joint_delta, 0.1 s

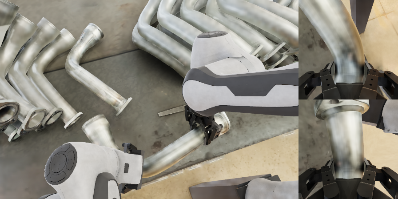R joints 22 -8 3 -151 17 116 42, 255 -207 145, -49 6 -87, -84 -30 45, 53. L joints -36 -3 -26 -158 -60 166 63, 221 23 105, -3 -35 -94, -93 36 -10, 55. Camera 148 4 762, 41 -13 -90, -28 -96 1

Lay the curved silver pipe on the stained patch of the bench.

R512656505608495498439460 L505564506511382534565460
